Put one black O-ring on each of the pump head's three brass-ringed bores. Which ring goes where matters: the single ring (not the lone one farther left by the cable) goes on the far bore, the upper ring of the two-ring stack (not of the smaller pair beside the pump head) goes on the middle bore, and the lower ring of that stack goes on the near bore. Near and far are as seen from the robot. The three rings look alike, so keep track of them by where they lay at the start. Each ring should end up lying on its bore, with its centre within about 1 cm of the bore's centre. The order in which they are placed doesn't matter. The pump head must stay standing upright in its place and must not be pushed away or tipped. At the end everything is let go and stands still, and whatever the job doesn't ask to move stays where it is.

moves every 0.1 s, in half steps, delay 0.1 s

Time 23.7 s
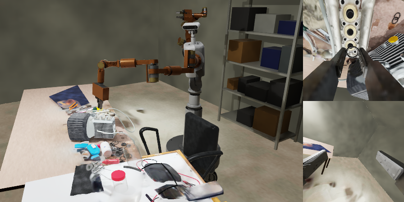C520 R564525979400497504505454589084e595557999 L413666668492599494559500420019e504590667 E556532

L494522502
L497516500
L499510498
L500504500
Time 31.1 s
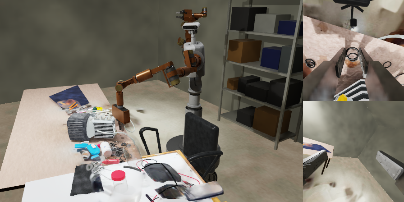C520 R564525978400497504505454589084e594557999 L452691647501600500558499419020e530590650 E556532

L504416502
L495402509500500503500
L485394517498500504500
L457414539496500505500
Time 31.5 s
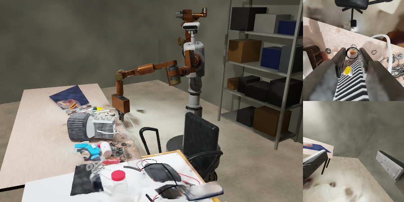C520 R564525978400497504505454589084e594557999 L451671649501600500558499419020e532588649 E556532

L428434558496500508500
L419466568496502508500
L419490565496502505500
L425500560496500505500
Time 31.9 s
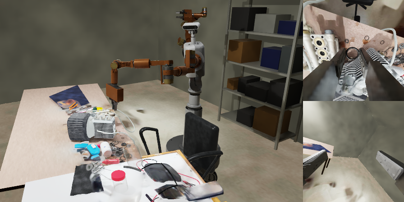C520 R564525978400497504505454589084e594557999 L436663661495600497558500419020e523588654 E556532

L432502555
L441510545497500502500
L449516539497500502500
L464524528
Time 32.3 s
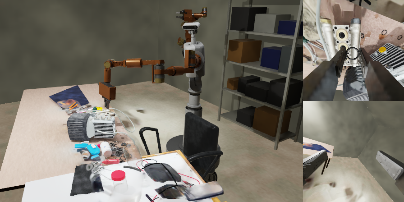C520 R564525978400497504505454589084e594557999 L423664671493600495558500419020e512589661 E556532

L473530518
L486526508
L494522502
L499516498
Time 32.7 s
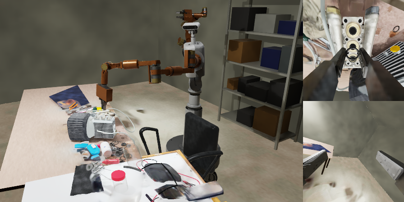C520 R564525979400497504505454589084e594557999 L419669673492599494558500419020e507591664 E556532

L500510500
L500504500
hold
hold
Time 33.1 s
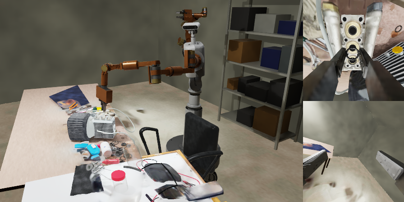C520 R564525979400497504505454589084e594557999 L419670673492599494558500419020e507592664 E556532

hold
L497514500
L496524498
L499524498
L499518498
L499512498
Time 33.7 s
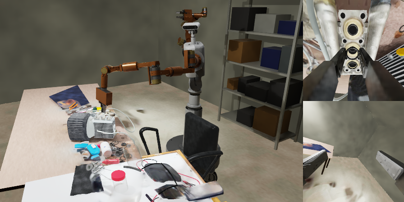C520 R564525979400497504505454589084e594557999 L418675673492599494559500419020e507592664 E556532

L500508500
L500504500
hold
hold
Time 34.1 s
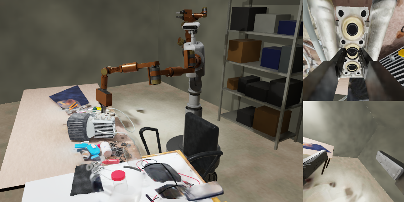C520 R564525979400497504505454589084e594557999 L418676672492599494559500419020e506593665 E556532

hold
L500500500500502500507
L500500500500500500507
hold
hold
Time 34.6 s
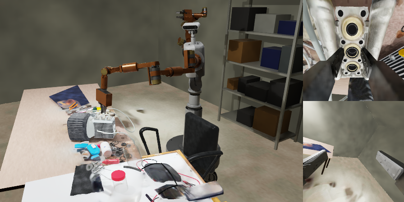C520 R564525979400497504505454589084e594557999 L418676672492599494558499419026e506593665 E556532

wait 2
L501488502
L503474500
L511456494
L520446490
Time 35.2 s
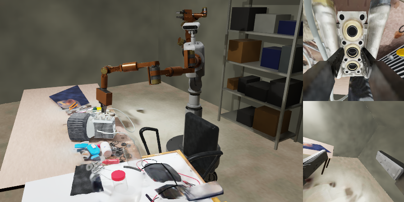C520 R564525979400497504505454589084e595557999 L420672673493600494558499418026e508592663 E556532

L542448470502500499500
L563454454503500498500
L578474437503500495500
L583492427505500493500
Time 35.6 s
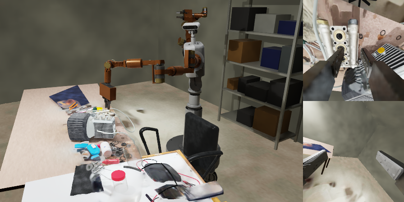C520 R565525979400497505505454589084e595557999 L430663665495600495557499418026e517589657 E556532

L585508423505498493500
L583522425503498495500
L563548441503500495500
L541568455503500495500
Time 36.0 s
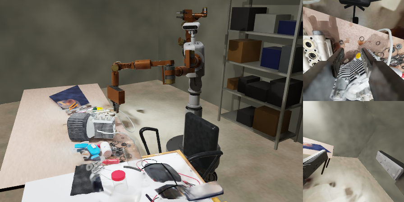C520 R564525979400497504505454589084e595557999 L447667649498600499558500419026e529588650 E556532

L521576471
L505576484
L498568491
L495560496
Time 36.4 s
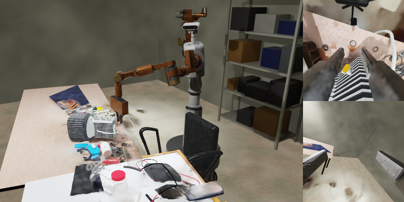C520 R564525978400497504505454589084e594557999 L449683645500600500558500419026e531589649 E556532

L495552496
L496542498
L499530498
L499520498
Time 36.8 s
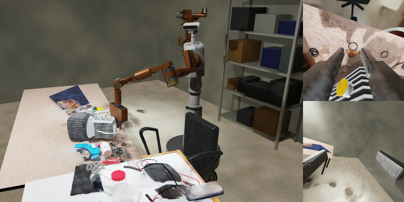C520 R564525978400497504505454589084e594557999 L448692645500600500558500419026e528591651 E556532

L499514498
L500510500
L500504500
hold
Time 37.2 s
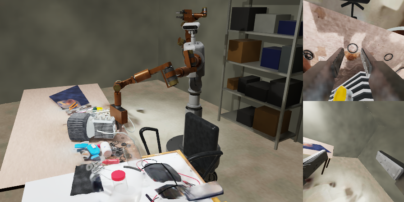C520 R564525978400497504505454589084e594557999 L448694644500600500558500419026e527592651 E556532

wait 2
L498510501500500500506
L498518501500500500506
L500518500
L499514498
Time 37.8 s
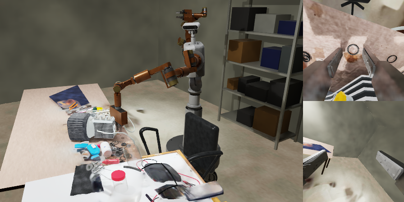C520 R564525978400497504505454589084e594557999 L448696644500600500558500419032e526593651 E556532

L500510500
L500506500
hold
hold
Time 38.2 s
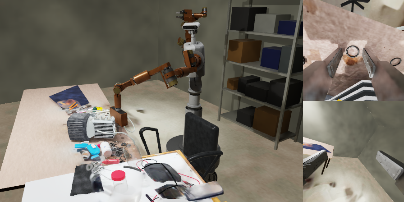C520 R564525978400497504505454589084e594557999 L448698644500600500558500419032e525593652 E556532

hold
hold
L500500500500500500485
L500500500500500500485
L500500500500500500494
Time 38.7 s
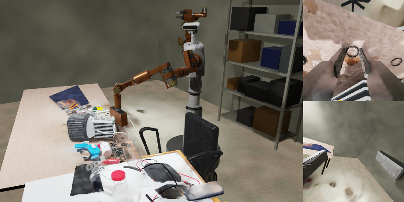C520 R564525978400497504505454589084e594557999 L448698644500600500558500419020e525593652 E556532

hold
hold
hold
L500500500500500500507
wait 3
L500490500
L501478502
L505460504
L505448504
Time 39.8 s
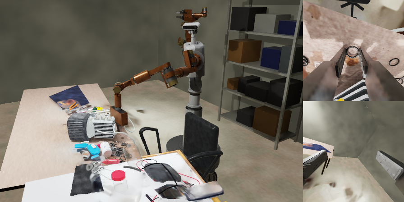C520 R564525978400497504505454589084e594557999 L449695645501600500558500418020e527592651 E556532

L505432504
L506418505
L503404513
L496394524498498504500
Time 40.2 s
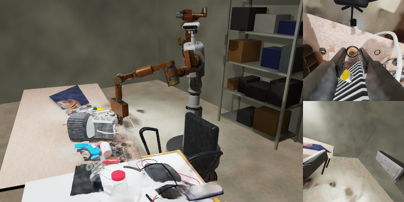C520 R564525978400497504505454589084e594557999 L451678647501600500558499418020e531589649 E556532

L471412550495500506500
L450436569495500506500
L440466579498502507500
L434488581498502507500
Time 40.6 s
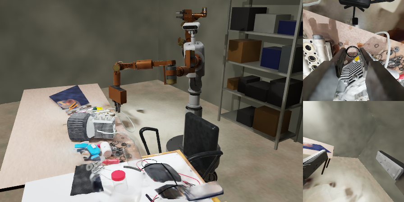C520 R564525978400497504505454589084e594557999 L442663659496600497559500419020e528588651 E556532

L442502572496500505500
L447506566496500505500
L456512554
L458518547497502502500
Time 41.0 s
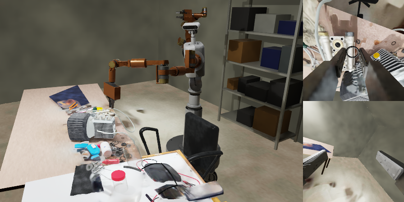C520 R564525978400497504505454589084e594557999 L431664673493600495558500419020e518589656 E556532

L470524533
L480530523
L489526511
L496522501
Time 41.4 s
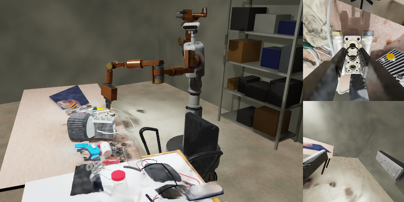C520 R564525979400497504505454589084e595557999 L426669678492599494558500418020e513590660 E556532

L497514500
L500510500
L500504500
hold
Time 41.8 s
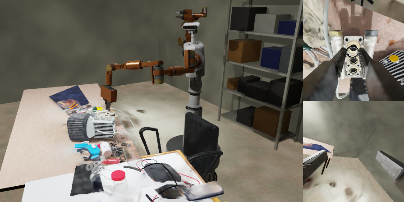C520 R564525979400497504505454589084e595557999 L425671678492599494558500418020e512591660 E556532

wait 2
L496512498
L495524494
L496524495
L499520498
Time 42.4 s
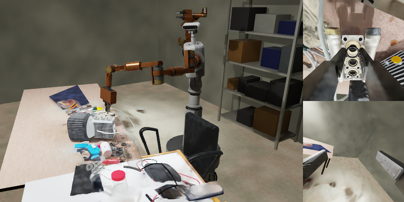C520 R564525979400497504505454589084e595557999 L425675677492599494559500419020e511592661 E556532

L500514500
L499508498
hold
hold
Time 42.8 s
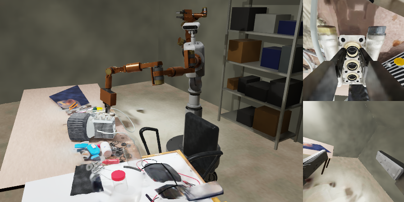C520 R564525979400497504505454589084e595557999 L424677677492599493559500419020e511592661 E556532

hold
hold
L501500502500500500514
L500500500500500500507
hold
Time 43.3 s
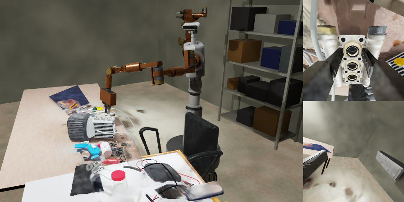C520 R564525979400497504505454589084e595557999 L424677677492599493558500419028e511592661 E556532

hold
hold
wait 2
L501488502
L502474503
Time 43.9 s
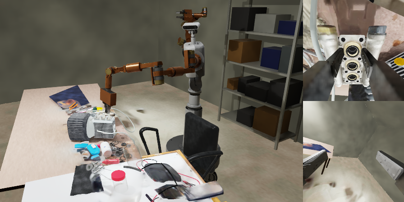C520 R564525979400497504505454589084e595557999 L425677677492599493558499419027e511592661 E556532

L505458504
L506448505
L506450505
L508454507
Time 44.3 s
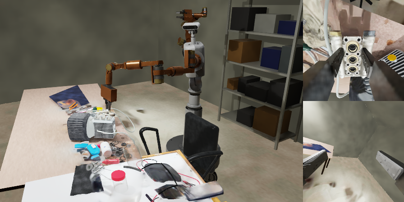C520 R564525979400497504505454589084e595557999 L426668678493600494558499418027e512590660 E556532

L509464505
L508472504
L505480504
L502486503
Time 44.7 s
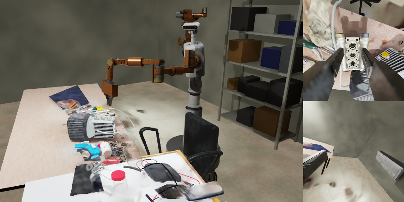C520 R564525979400497504505454589084e595557999 L428661679493600494558499418027e513588659 E556532

L501494502
hold
hold
hold
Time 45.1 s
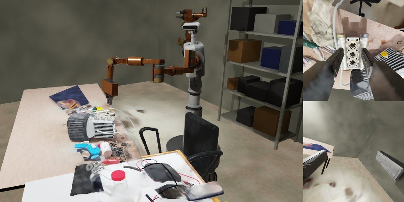C520 R564525979400497504505454589084e595557999 L428661680493600494558499418027e514588659 E556532

hold
hold
hold
hold
